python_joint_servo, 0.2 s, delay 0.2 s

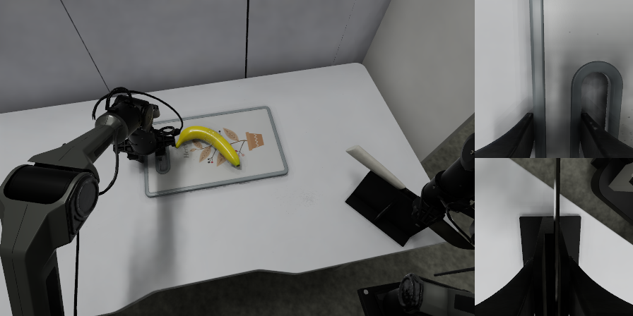R joints -30 77 -36 -4 55 117, 159 -397 98, -8 -6 -100, -58 82 0, 20. L joints -17 133 -97 9 55 -20, 450 178 13, 11 5 -99, 1 -100 -5, 39. Camera 14 22 700, 49 -9 -87, -17 -98 0
right.servo_j([-0.519, 1.339, -0.635, -0.067, 0.957, 2.043])
right.gripper.move(0.020)
left.servo_j([-0.291, 2.317, -1.699, 0.150, 0.962, -0.353])
left.gripper.move(0.039)

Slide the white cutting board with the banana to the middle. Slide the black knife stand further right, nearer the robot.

right.servo_j([-0.522, 1.347, -0.632, -0.055, 0.947, 2.048])
right.gripper.move(0.000)
left.servo_j([-0.309, 2.355, -1.810, 0.125, 0.978, -0.325])
left.gripper.move(0.000)
